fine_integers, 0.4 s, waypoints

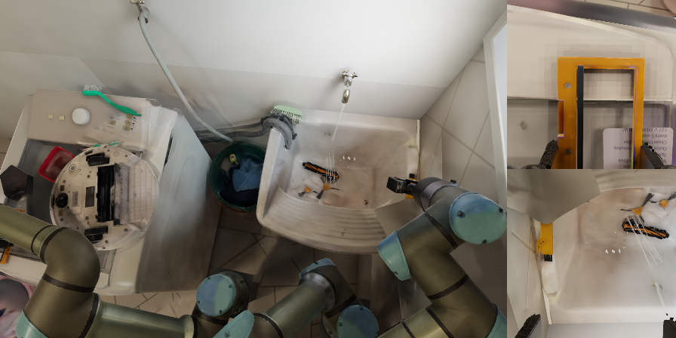R 378 -272 613, 49 1 -87, 0 100 1, 88. L 10 1005 390, 10 1 -99, -3 100 1, 59. Camera 72 6 1391, 33 16 -93, 20 -97 -10
37753,-27180,61339,42,26297,95,8759,1047,100497,39003,-480,30386,159,5914

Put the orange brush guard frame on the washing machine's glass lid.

37754,-27181,61342,42,26297,95,8760,991,100516,38431,-489,30386,137,1978
